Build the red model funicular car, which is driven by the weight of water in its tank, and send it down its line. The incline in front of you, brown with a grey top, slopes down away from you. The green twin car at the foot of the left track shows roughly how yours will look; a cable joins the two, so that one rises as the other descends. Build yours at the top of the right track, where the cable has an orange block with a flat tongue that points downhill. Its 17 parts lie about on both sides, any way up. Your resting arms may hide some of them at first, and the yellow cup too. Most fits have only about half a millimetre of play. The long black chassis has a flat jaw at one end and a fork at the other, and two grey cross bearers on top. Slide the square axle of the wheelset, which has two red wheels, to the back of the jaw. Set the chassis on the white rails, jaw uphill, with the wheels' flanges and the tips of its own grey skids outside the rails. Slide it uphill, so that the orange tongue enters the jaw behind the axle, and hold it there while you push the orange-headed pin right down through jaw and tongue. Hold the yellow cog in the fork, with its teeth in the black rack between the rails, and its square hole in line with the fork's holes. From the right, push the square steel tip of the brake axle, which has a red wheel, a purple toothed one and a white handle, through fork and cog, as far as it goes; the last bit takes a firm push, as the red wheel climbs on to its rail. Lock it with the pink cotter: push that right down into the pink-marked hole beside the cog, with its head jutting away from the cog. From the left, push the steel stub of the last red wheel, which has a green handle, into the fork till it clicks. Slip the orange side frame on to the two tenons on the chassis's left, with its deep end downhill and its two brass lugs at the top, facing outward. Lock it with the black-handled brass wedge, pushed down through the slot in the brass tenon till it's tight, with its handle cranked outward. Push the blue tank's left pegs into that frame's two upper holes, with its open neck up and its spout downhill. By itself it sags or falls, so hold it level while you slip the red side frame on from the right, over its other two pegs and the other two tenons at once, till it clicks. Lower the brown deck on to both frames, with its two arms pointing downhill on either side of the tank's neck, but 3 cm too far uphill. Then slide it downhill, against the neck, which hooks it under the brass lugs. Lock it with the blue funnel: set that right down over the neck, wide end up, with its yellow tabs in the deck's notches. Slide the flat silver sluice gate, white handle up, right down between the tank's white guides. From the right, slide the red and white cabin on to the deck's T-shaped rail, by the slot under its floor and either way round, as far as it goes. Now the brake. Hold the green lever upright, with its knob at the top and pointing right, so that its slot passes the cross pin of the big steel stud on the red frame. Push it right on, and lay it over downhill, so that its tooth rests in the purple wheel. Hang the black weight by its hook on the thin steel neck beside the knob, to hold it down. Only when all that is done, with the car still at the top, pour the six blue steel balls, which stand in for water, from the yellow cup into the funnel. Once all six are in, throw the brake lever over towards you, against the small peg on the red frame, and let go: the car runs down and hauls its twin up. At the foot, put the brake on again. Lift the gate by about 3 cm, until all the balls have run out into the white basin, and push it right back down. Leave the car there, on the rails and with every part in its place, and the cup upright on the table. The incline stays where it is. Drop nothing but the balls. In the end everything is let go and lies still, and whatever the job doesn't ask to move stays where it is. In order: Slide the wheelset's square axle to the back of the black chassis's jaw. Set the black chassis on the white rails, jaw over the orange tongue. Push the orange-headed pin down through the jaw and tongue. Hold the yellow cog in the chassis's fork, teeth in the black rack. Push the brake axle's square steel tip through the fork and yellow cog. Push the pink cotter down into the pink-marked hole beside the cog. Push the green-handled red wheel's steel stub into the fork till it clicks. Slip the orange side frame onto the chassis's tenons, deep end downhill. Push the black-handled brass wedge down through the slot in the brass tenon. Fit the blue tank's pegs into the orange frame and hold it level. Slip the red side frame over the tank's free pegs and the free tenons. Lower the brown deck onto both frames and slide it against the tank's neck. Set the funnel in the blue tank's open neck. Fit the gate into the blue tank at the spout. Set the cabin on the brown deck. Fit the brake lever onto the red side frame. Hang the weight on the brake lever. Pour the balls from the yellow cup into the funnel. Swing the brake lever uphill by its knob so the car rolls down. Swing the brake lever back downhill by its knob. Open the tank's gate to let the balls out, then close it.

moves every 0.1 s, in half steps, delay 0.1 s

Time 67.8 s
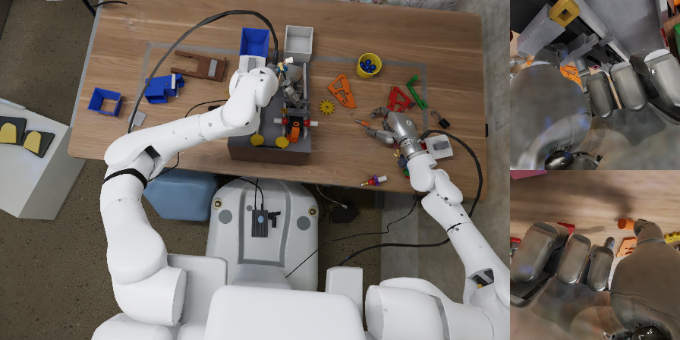C578 R596757338458587527452504412034e624677209 L531719342518592466504534594012e428676287

R493514507500494500500 L504502496
R494512505 L503502494
R496510504 L503502494
R494508503 L504502496
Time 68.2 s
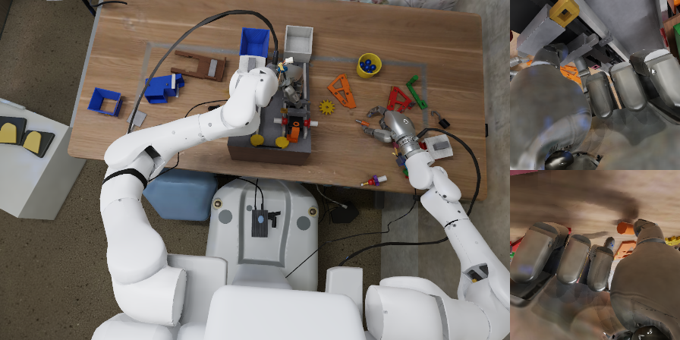C578 R595759339458587526455505411034e622679211 L531719342518592466504534594012e428676287

R494508503 L504502496
R494508501 L503502494
R496506498 L503502494
R498504498 L503502494
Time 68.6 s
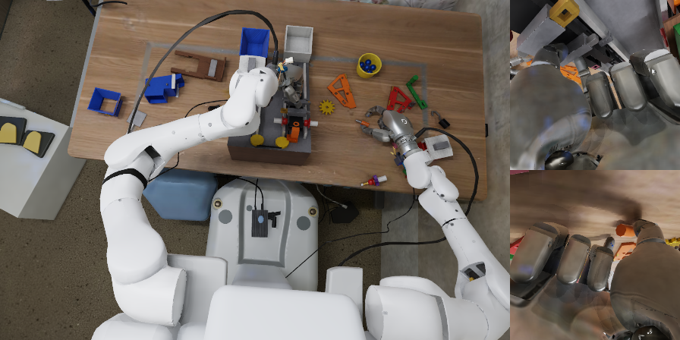C578 R595760340458587526455505411034e622680212 L531719342518592466504534594012e428676287

L504502496
R500504498 L504502496
R498504498 L503502494
R498504498 L503502494
R498502498 L503502494
R498502498 L504502496
R498502498 L504502496
R498502498 L503502494
R498502498 L503502494
R500502498 L503502494
R500502498 L504502496
R500502498498498500465 L504502496
R500502498498498500465 L503502494
R502502500500500500491 L503502494
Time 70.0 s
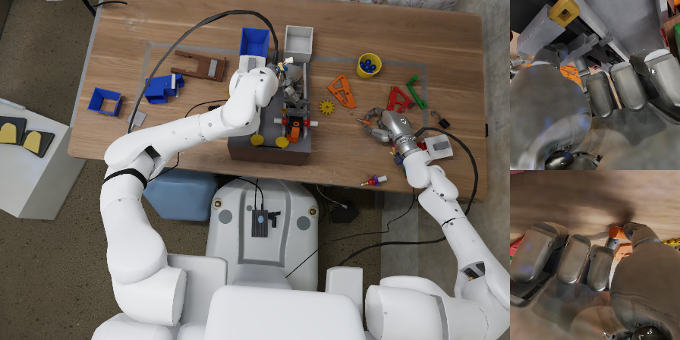C578 R594760340457587525455504411010e622680212 L531719342518592466504534594012e428676287

R502502498500500500494 L504502496
R502502498500500500494 L504502496
R502502498500500500494 L503502494
R502486500 L503502494
R502472500 L503502494
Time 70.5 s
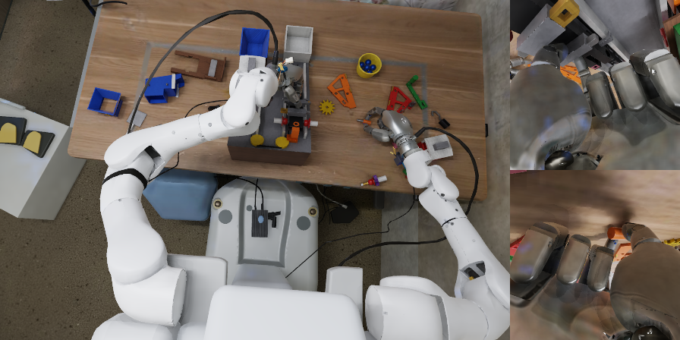C578 R594760340457587525455504411009e622680212 L531719342518592466504534594012e428676287

R500460502 L504502496
R500458502 L504502496
R500474500 L503502494
R500488500 L503502494
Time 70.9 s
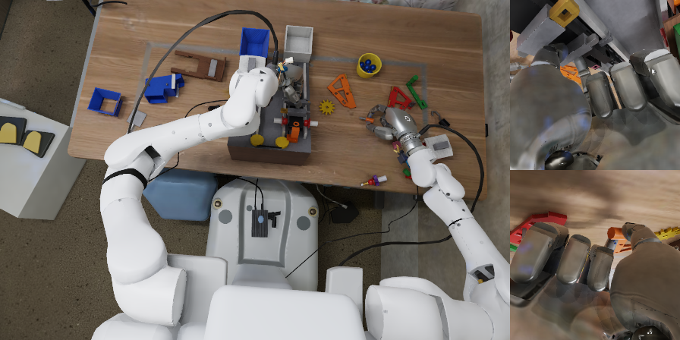C578 R594754340457587525455504411009e624676211 L531719342518592466504534594012e428676287

L504502496
L504502496
L503502494
L503502494
L504502496
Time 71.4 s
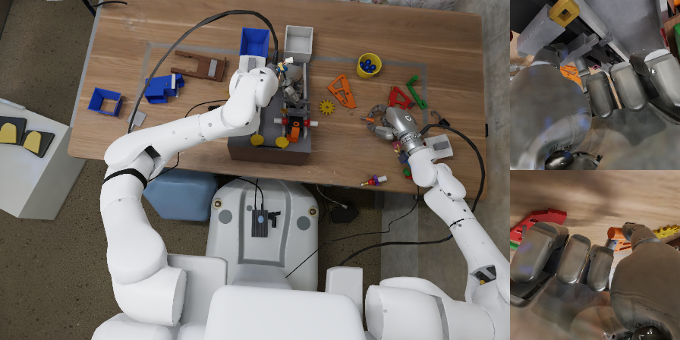C578 R594753340457587525455504411009e625675210 L531719342518592466504534594012e428676287

L504502496
L503502494
L503502494
L504502496
L504502496
L503502494
R492456499502496496494 L503502494
R486410497503490494494 L504502496
R468398499509478487494 L504502496
R457418492510472481494e511468489 L503502494
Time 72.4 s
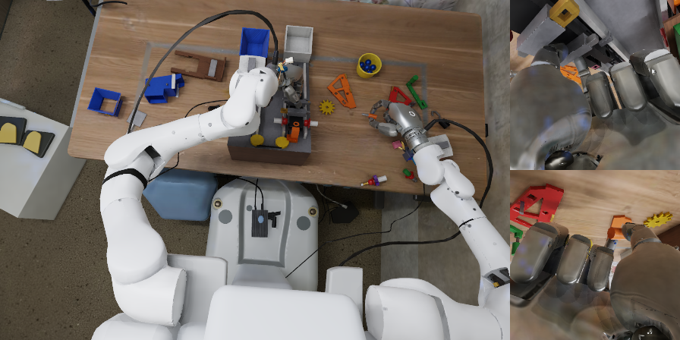C578 R593742340459588525460507409009e627669210 L531719342518592466504534594012e428676287

R451440487508470479494e503490486 L503502494
R453442490510470483494 L504502496
R455444494512470483494 L504502496
R455448494510470481494e500498502 L503502494
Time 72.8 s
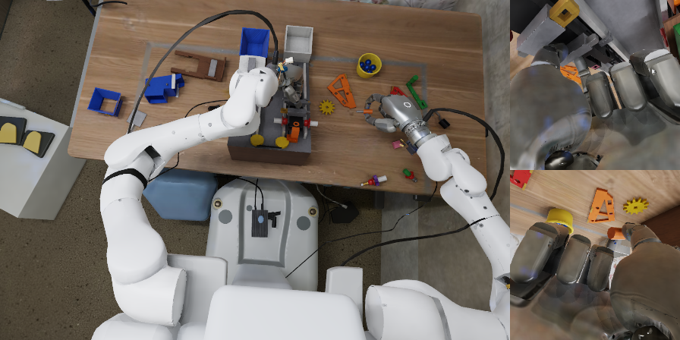C578 R584730337467591523481517403009e629663209 L531719342518592466504534594012e428676287

R453454492510470479494e498510502 L503502494
R453448496512470481494 L504502496
R453448496512468481494 L504502496
R455452494510468481494e500506518 L503502494
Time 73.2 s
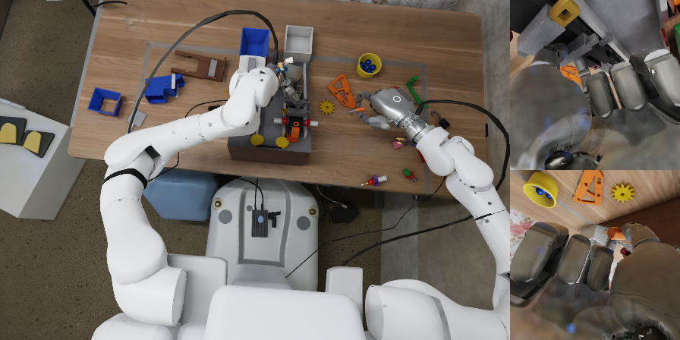C578 R574721335475594522505525403009e629662211 L531719342518592466504534594012e428676287

R455456494510470481494e496520518 L503502494
R452452499512470481494 L504502496
R452452499512468481494 L504502496
R453460494510468481494e497508534 L503502494
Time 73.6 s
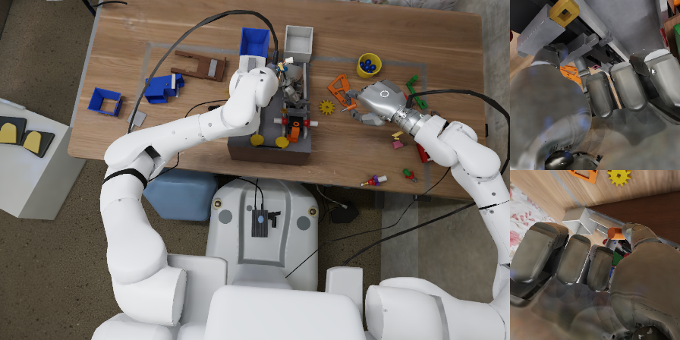C578 R566713334484596524530528409009e630661215 L531719342518592466504534594012e428676287

R453464494510470479494e493524537 L503502494
R449458497512470481494 L504502496
R449454497512468481494 L504502496
R453462494510468481494e491514553 L503502494
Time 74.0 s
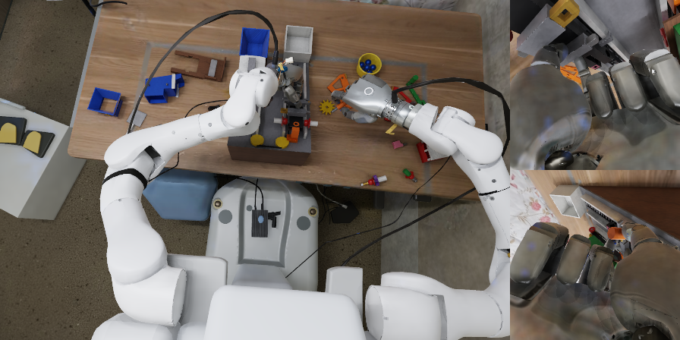C578 R557706332492596528552528419009e629662223 L531719342518592466504534594012e428676287

R451464497512468481494e485524558 L503502494
R450462499512468483494 L504502496
R452462499512468481494 L504502496
R451464497512468479494 L503502494
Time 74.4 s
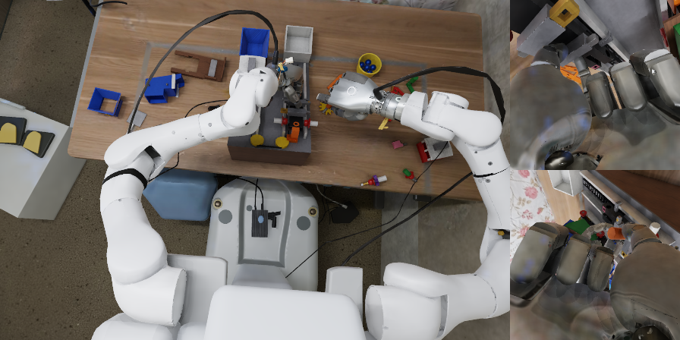C578 R548700330498594533572524435009e627664234 L531719342518592466504534594012e428676287

R449468495512468479494 L503502494
R449470495512468481494 L504502496
R449476495510468481494 L504502496
R451482497510470481494 L503502494
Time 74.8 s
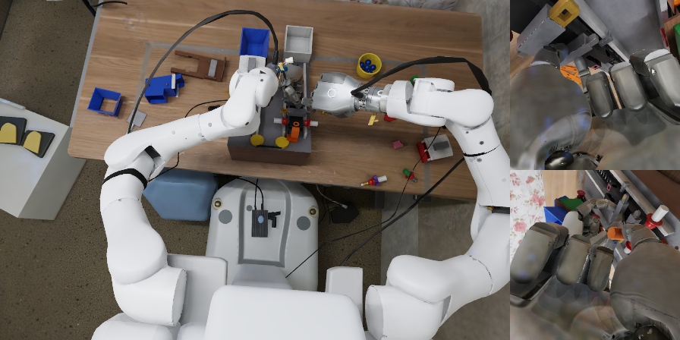C578 R539695328504592540587517454009e624663246 L531719342518592466504534594012e428676287

R455502496510472483494 L503502494
R463520495509476485494 L504502496
R473526494505482487494 L504502496
R485526495501490494494 L503502494
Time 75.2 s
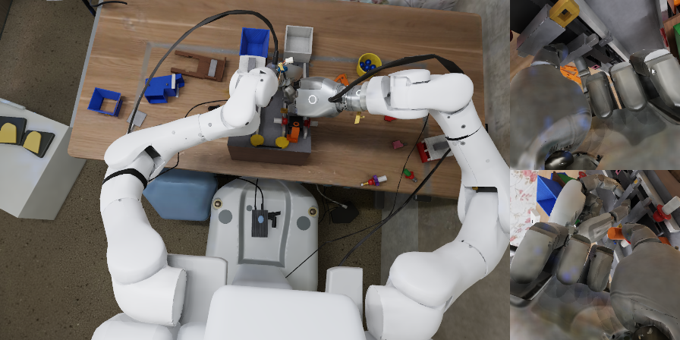C578 R531696327506588547595509471009e619663256 L531719342518592466504534594012e428676287

R494524497 L503502494
R498524496 L504502496
R497520494 L504502496
R495516494 L503502494
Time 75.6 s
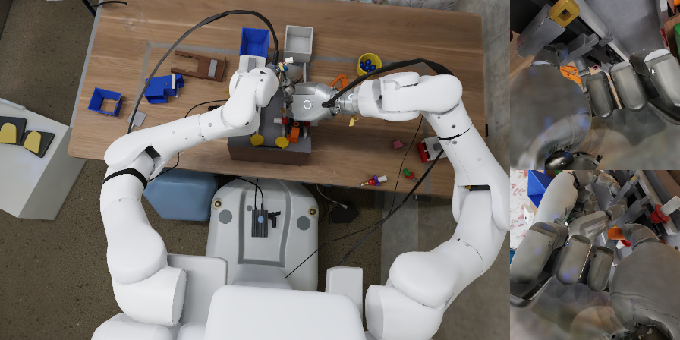C578 R530701327507588547596507473009e617665257 L531719342518592466504534594012e428676287

R495516494 L503502494
R496516496 L504502496
R496514496e504496496 L504502496
R496508496e506494497 L503502494
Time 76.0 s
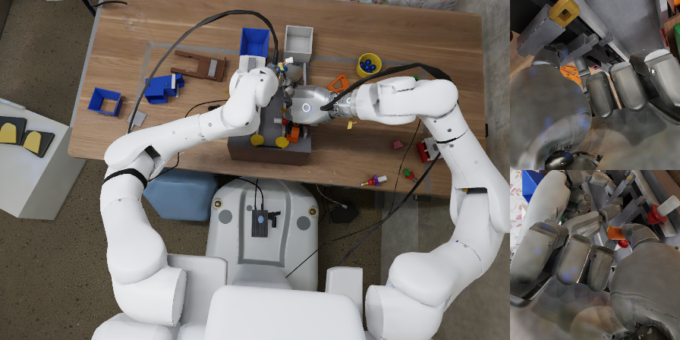C578 R530704326507588547596507473009e617667256 L531719342518592466504534594012e428676287

R500504498 L503502494
L504502496
L504502496
L503502494
L503502494
L504502496
L504502496
L503502494
L503502494
L504502496
L504502496
L503502494
R494500501502494502494 L503502494
R490500501505490506494 L504502496
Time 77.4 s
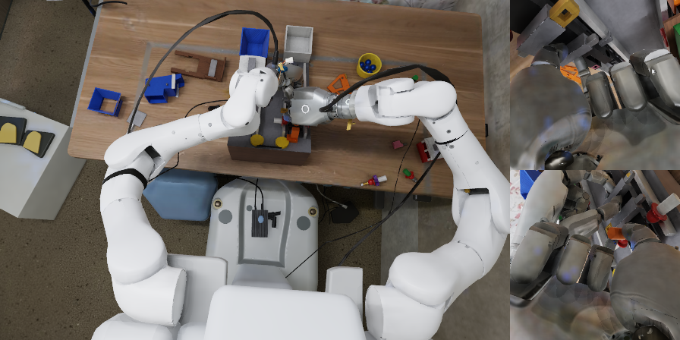C578 R529705326506588547596507474009e618666256 L531719342518592466504534594012e428676287

R492498501502494504494 L504502496
L503502494
L503502494
L504502496
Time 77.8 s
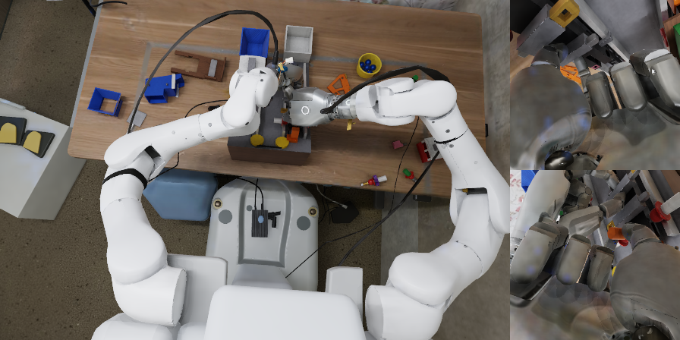C578 R528705326503587549597509478009e617667256 L531719342518592466504534594012e428676287

L504502496
L503502494
L503502494
L504502496
L504502496
L503502494
L503502494
L504502496
L504502496
R498504498 L503502494
R498506496 L503502494
R500510496 L504502496
R499510494 L504502496
R499512494 L503502494
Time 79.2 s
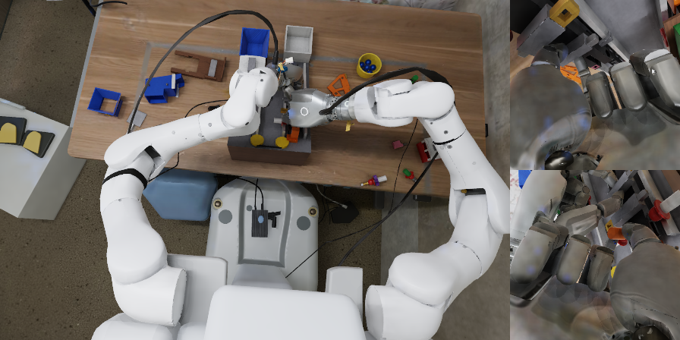C578 R528706325503587549597509478009e617668255 L531719342518592466504534594012e428676287

R499512492e511494489 L503502494
R500508496e511488491 L504502496
R501510494 L504502496
R499512494 L503502494
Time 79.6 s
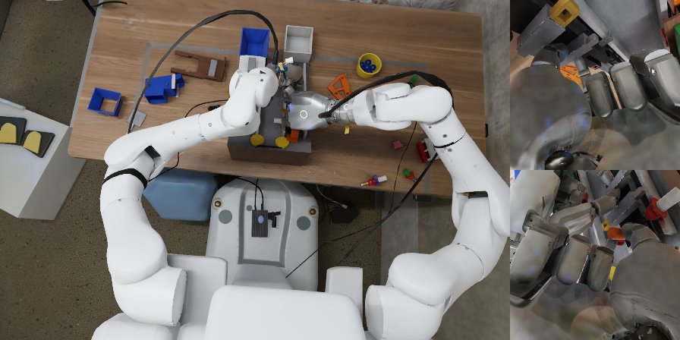C578 R528708325503587549597509478009e618667254 L531719342518592466504534594012e428676287

R499512494 L503502494
R499510494 L503502494
R501510494 L503502494
R501510494 L503502494
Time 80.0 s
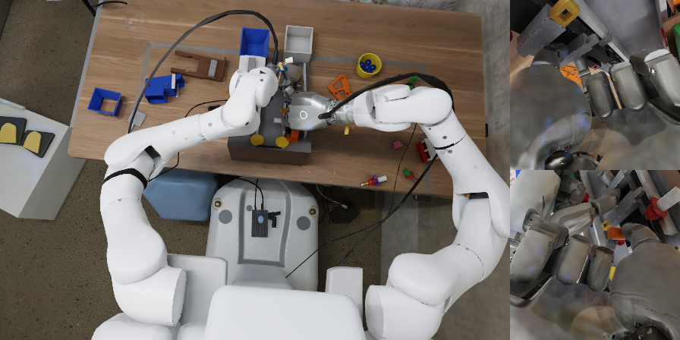C578 R528708325503587549597510478009e618668253 L531720343518592466504534594012e428676287

R499510494 L503502494
R500510496 L503502494
R500510496 L503502494
R499510494 L503502494
R499510494 L503502494
R500510496 L503502494
R500510496 L503502494
R499508494 L503502494
R499508494 L503502494
R500510496 L503502494
R499516492 L503502494
R499522490 L503502494
R499526488 L503502494
R501528486 L503502492
R501526486 L503502492
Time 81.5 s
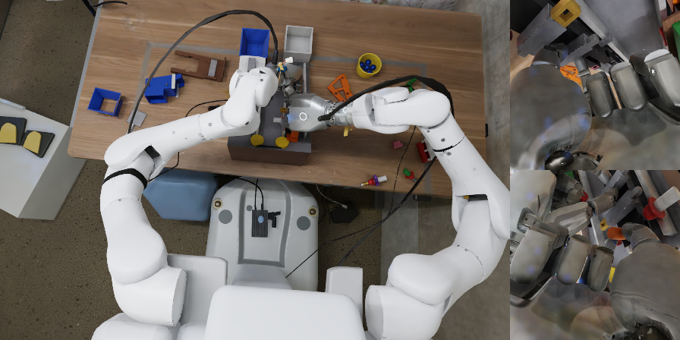C578 R528709324503586550597510477009e619668252 L531720343518592466504534594012e428676287

R500530482 L503502492
R500534480494498499494 L505502491
R500538476492496497494 L503502492
R500538476492496497494e504498496 L503502492
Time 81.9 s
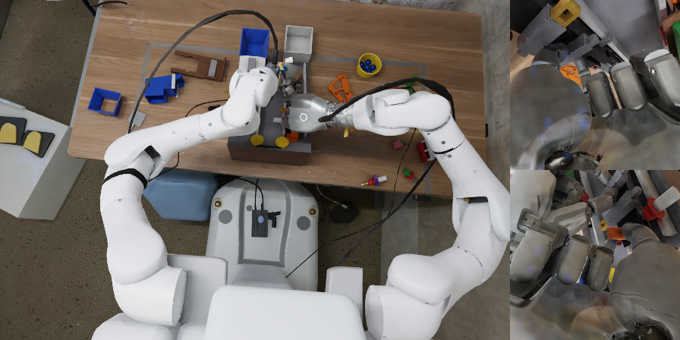C578 R528709324502586551597511477009e619669251 L531720343518592466504534594012e428676287

R498536476494496497494e504498496 L503502492
R498536476494496497494 L503502492
R500500500500500500494 L503502494
R500500500 L503502494
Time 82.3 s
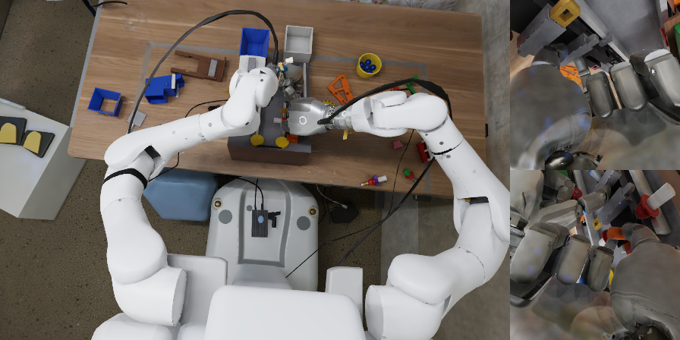C578 R528712323502587549597510478009e619668251 L531719342518592466505534594012e428676287

L503502494
L501502494
L501502494
L503502494
L503502494
L501502494
R500502498500500500519 L501502494
R500502498500500500519 L503502494
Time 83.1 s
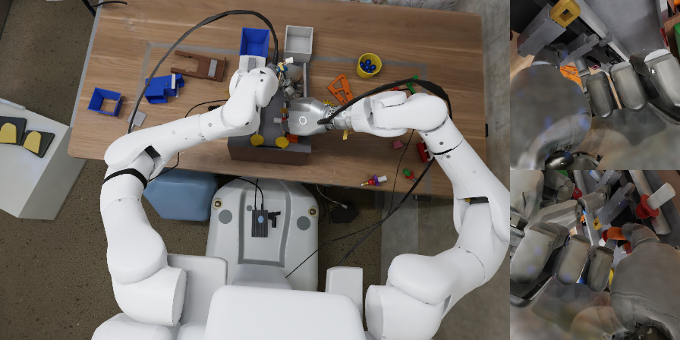C578 R528712323502587549597510478010e619668251 L531719342518592466505534594012e428676287

R500502500500500500513 L504502496
R504506498 L502502496
R504506496 L502502496
R504506496 L502502496
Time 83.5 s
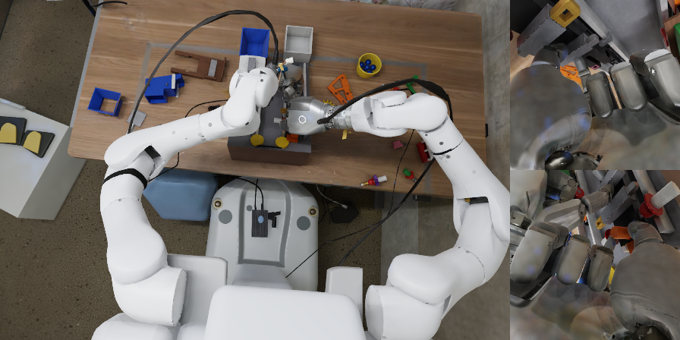C578 R527711323502587549597511478021e619668251 L531719342518592466505534594012e428676287

R504506496 L502502496
R504506496 L502502496
R504506496 L502502496
R504506496 L502502496
R504506496 L502502496
R504506498 L502502496
R504506498 L502502496
R504506496 L502502496
R504506496 L502502496
R504506498 L502502496
R504506498 L502502496
R504506496 L502502496
R504506496 L502502496
R504506498 L502502496
R504506498 L502502496498502498515
R504506496 L502502496498502498515
R504506498 L502502496498500500511
R504506498 L505502491
R504506498 L505502489
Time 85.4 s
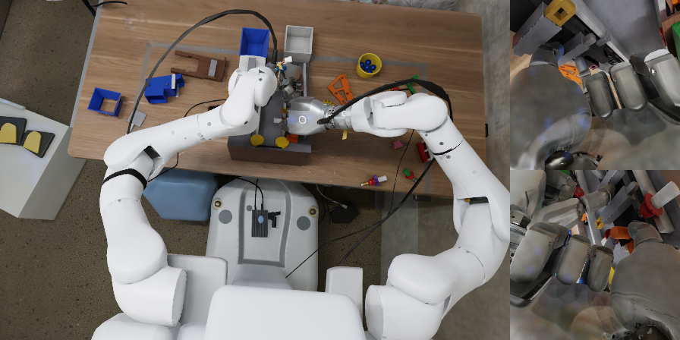C578 R527711323502587549597511478021e619668251 L530720343519592466504534594020e428677287

R504506498 L505502489
R504506498 L505502489
R504506498 L505502489
R504506498 L505500489
R504506498 L505500489
R504506498 L505502489
R504506498 L505502489
R504506498 L505502489
R504506498 L505502489
R504506498 L505502489
R504506498 L505502489
R504506498 L505500489
R504506498 L505500489
R504506498 L505502489
R504506498 L505502489
R502480484 L502486496
R503454470 L498468502
R526450475500500502505 L497460508
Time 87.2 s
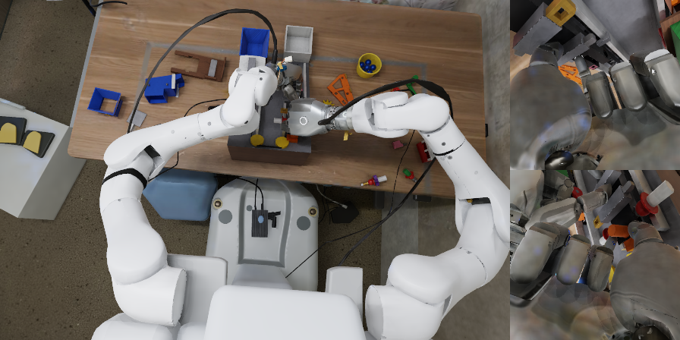C578 R528709319502588547597509478022e621666249 L530718342518592464505536593021e428676288

R554454495502506504505 L498458516
R562466502502508504500 L498458520
R561482506499518510507 L498468520
R566498514496528518507 L498480518
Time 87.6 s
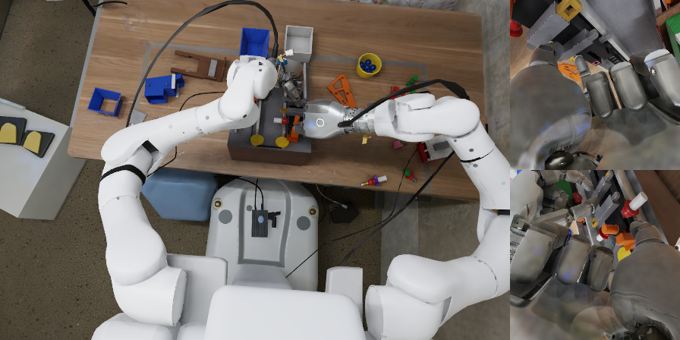C578 R537703318502588547596512474027e626660242 L530714342517591463506537593021e428673290

R562512518494534521508 L498486516
R554520519494534521505e507518429 L497488514
R544524516494534521506e496544438 L499486514
R540524518494536521505 L499486514
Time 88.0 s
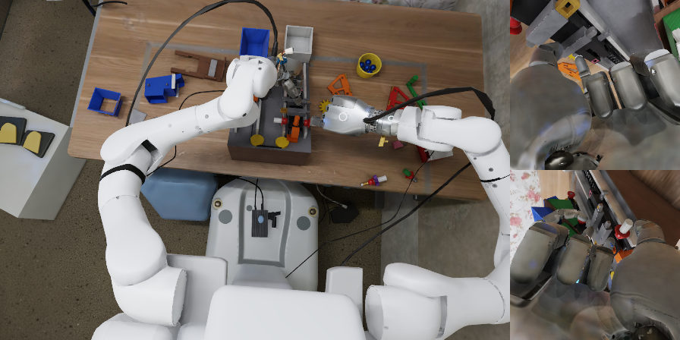C578 R549706321499590543584524452036e629660227 L530714343517591463506537593021e428673290

R538522521494536521506 L499486514
R536522519494536523500e485556447 L499486514
R534524519494536523505e479562448 L499486514
R534524519494536523500 L499490512
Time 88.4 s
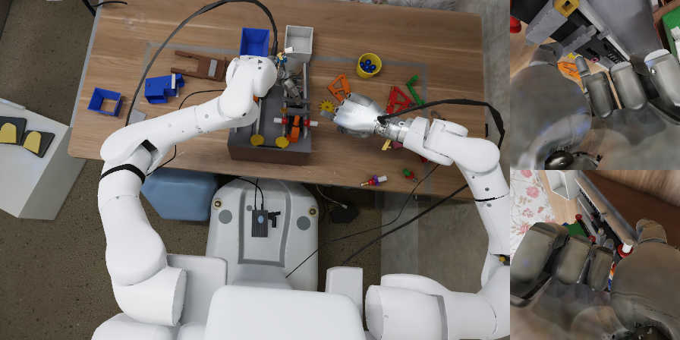C578 R555711324497592540569531434042e628668218 L530713343517591463506536593021e428673290

R532524521496534520505 L501494508
R532526521494534521500 L500498504
R530524521494536521500
R530524521494536521500
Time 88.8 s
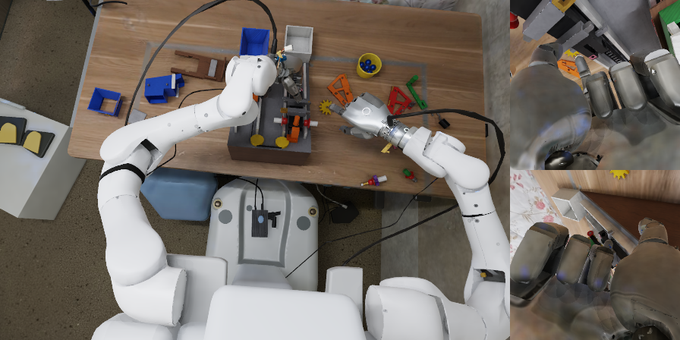C578 R560716327493593537547536419046e623677209 L529712344518592464505536593021e428672290

R526524520496534520505
R526524520496534520505
R524524520496534520506
R524526520494534521500
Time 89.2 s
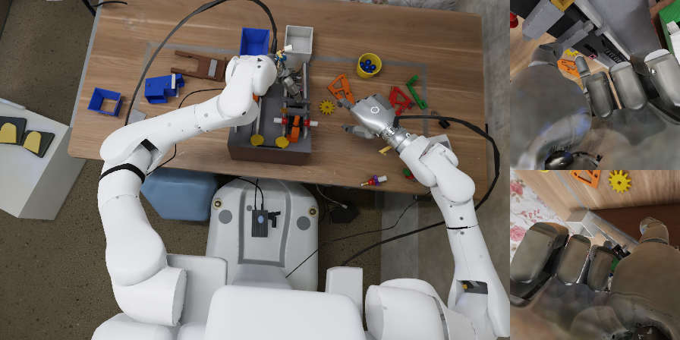C578 R566722331489593535521537410051e618685202 L529712344518592464505535593021e428672290

R522528520494534523505
R520526520496534522500
R518528520496534520505
R518526520494534521500
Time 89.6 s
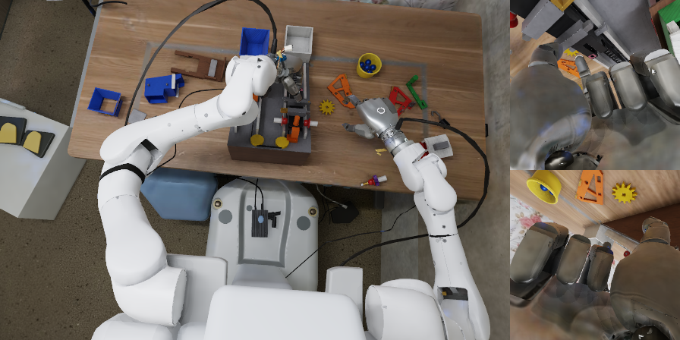C578 R570728335483592534494534406056e610692198 L529712345518592464505535593021e428672290

R518526520494534521505
R516526523496534520500
R514526523496534520505
R514528521496534520500
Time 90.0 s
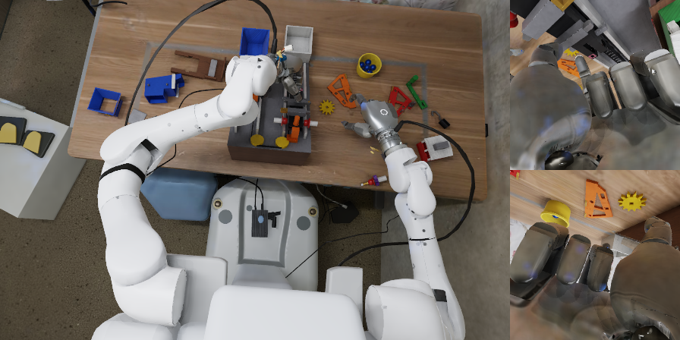C578 R573734338479591535468527409061e601699196 L530712345518592464505535593021e428672290

R512528523496534520505
R512530523494534521500
R508530525494534521506
R506530526496534520500
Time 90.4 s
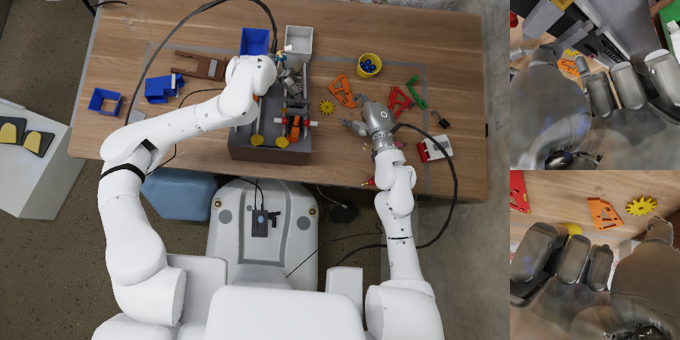C578 R576741342474590536445517418066e590706197 L530712345518592464505535593021e428672290

R494534525496534522500
R490538525496534520500
R476532520497522514500
R469520515499512508500
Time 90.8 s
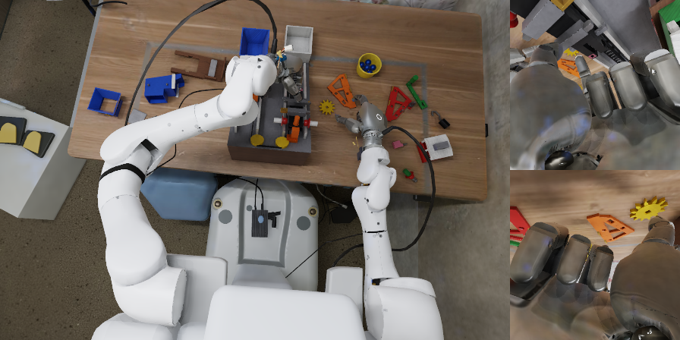C578 R574749346470587539427506432069e579711201 L530712345518592464505535593021e428672290

R473512511500506504500
R479510508500506502500
R487508507
R489506507
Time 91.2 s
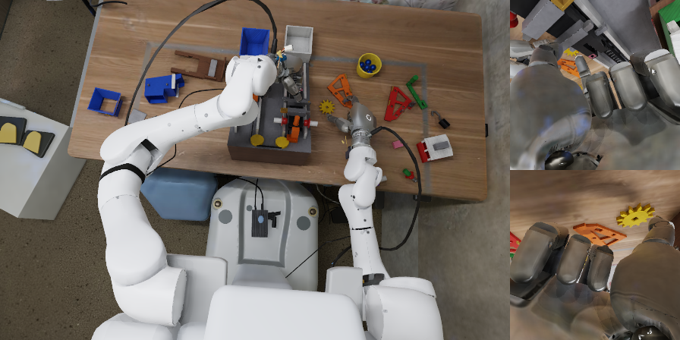C578 R568752347469587539424503435069e573712204 L530712345518592464505535593021e428672290

R493504507500504502500
R492506505
R492504505
R494504505500506500500
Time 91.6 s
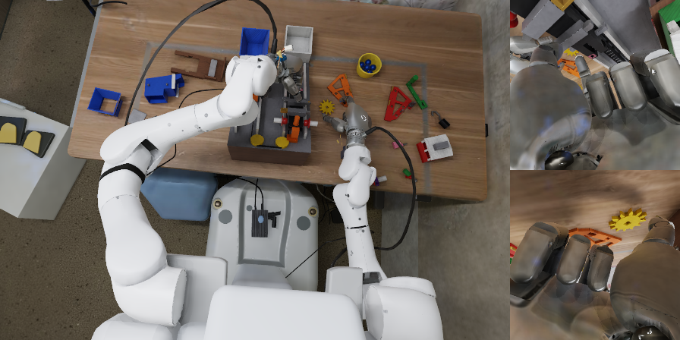C578 R565753347469587539424502435069e571713204 L530712345518592464505535593021e428672290

R500502504
R500500504
R506498503
R508496503e508500503
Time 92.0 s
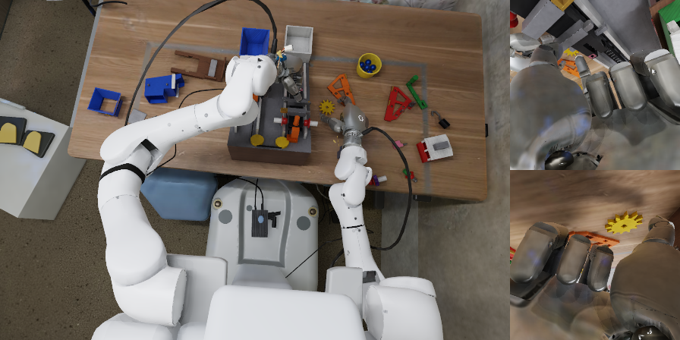C578 R564754348469587539423502436069e570713205 L530712345518592464505535593021e428672290

R508496503
R507496505
R507494505
R508496503
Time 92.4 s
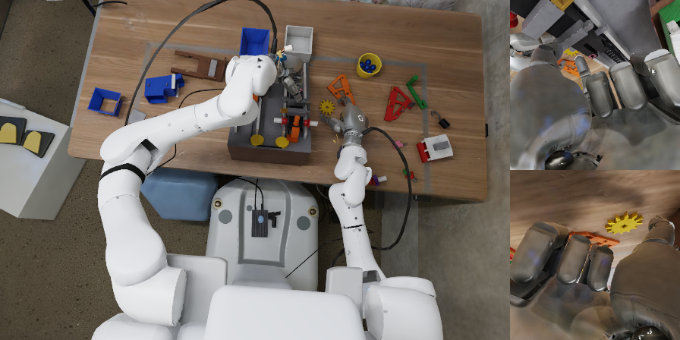C578 R564754348470587539423502437069e570713205 L530712345518592464505535593021e428672290

R508498503
R508498503
R508498503
R508496503
R508496503
R506498501
R506498501
R506498501
R506498501
R506498501
R504498502
R504498502
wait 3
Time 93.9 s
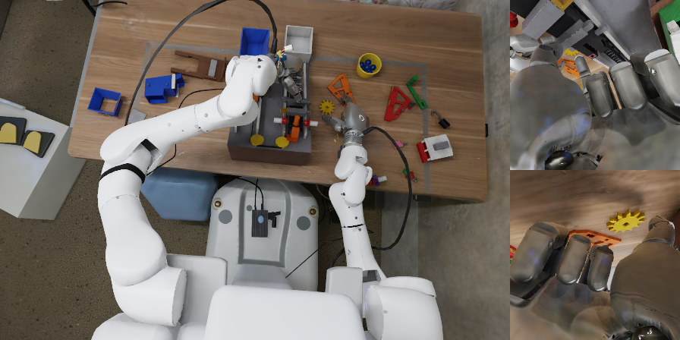C578 R565754348470587540422502437069e570713206 L530712345518592464505535593022e428672290

hold
R497512506500502500500
R495522513500506500500
R491524511
R489518509500504500500
R491516509
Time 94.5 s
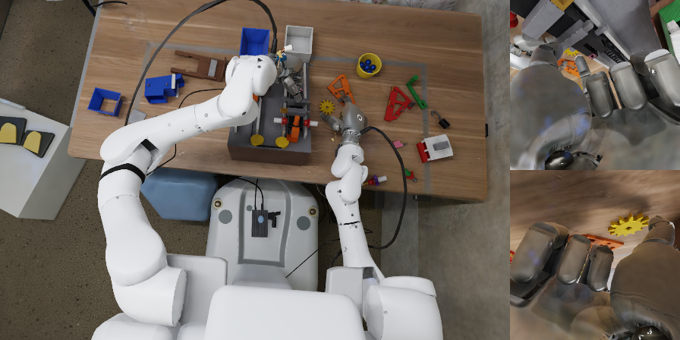C578 R565757350472587541420502440069e568713207 L530712345518592464505535593022e428672290

R489516509500504500500
R491514507
R490510505
R492508505
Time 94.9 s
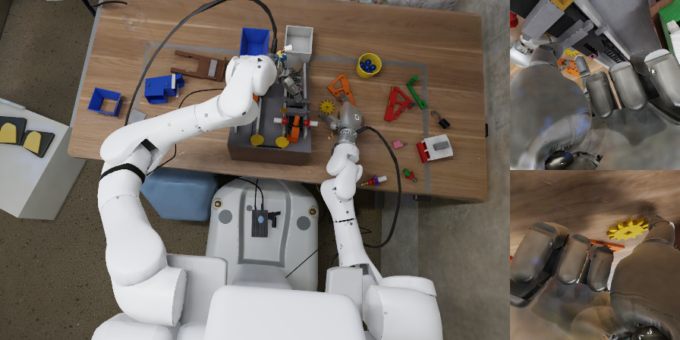C578 R564759352473586542418503442069e566714209 L530712345518592464505535593022e428672290

R492508505
R490508505
R490508503
R492506501
